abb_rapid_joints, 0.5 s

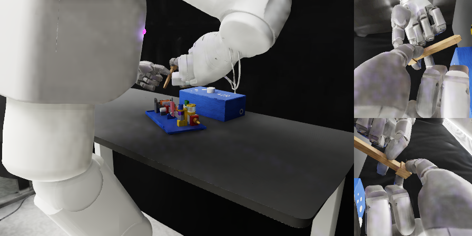R joints 55 -51 3 105 -33 -22 9, 392 5 210, 1 100 -2, -85 1 52, 13, tips -38 -88 192, -36 -108 192, -19 -80 97, 0 -82 92, 20 -87 81. L joints 57 -52 -5 103 -29 -20 16, 377 5 184, 1 -100 1, 81 1 -58, 7, tips -38 92 190, -37 106 191, -17 78 100, 1 80 93, 21 82 84. Camera -416 -699 347, 73 62 -30, 65 -76 0
T_ROB_R: MoveAbsJ [55.2,-51.4,3.2,105.1,-33.3,-21.6,9.3], vmax, fine, tool0;
T_ROB_R: g_MoveTo 13.3;
T_ROB_R: Set_thumb [-37.9,-88.5,191.6];
T_ROB_R: Set_index [-36.1,-107.9,192.1];
T_ROB_R: Set_middle [-19.2,-79.8,96.6];
T_ROB_R: Set_ring [0.3,-82.0,92.4];
T_ROB_R: Set_little [20.0,-87.4,80.9];
T_ROB_L: MoveAbsJ [57.0,-52.0,-4.6,103.0,-29.3,-20.2,15.8], vmax, fine, tool0;
T_ROB_L: g_MoveTo 6.9;
T_ROB_L: Set_thumb [-37.6,92.4,189.8];
T_ROB_L: Set_index [-37.0,106.0,191.4];
T_ROB_L: Set_middle [-16.6,78.2,100.3];
T_ROB_L: Set_ring [1.2,79.6,93.0];
T_ROB_L: Set_little [20.8,82.4,84.1];

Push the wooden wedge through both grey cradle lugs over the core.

T_ROB_R: MoveAbsJ [55.1,-51.5,3.1,104.9,-33.1,-21.4,9.6], vmax, fine, tool0;
T_ROB_R: g_MoveTo 0.0;
T_ROB_R: Set_middle [-19.2,-79.9,96.5];
T_ROB_R: Set_little [20.0,-87.5,80.9];
T_ROB_L: MoveAbsJ [57.1,-52.1,-4.6,103.2,-29.3,-20.2,15.6], vmax, fine, tool0;
T_ROB_L: g_MoveTo 21.3;
T_ROB_L: Set_thumb [-40.9,86.5,193.5];
T_ROB_L: Set_index [-38.6,110.9,193.9];
T_ROB_L: Set_ring [1.2,79.7,92.9];
